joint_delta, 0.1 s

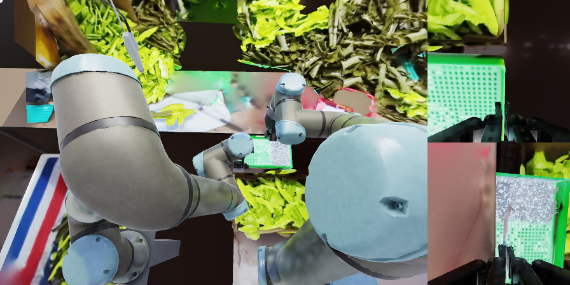R joints 89 -74 123 -140 -90 -92, 478 -181 14, 0 0 -100, -100 -3 0, 5. L joints 28 -58 125 -169 -74 -61, 433 -63 -60, 35 -4 -94, -2 100 -5, 5. Camera 70 -2 763, 43 5 -90, 7 -100 -3

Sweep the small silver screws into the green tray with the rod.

R500487495519500500495 L500500500500500500495
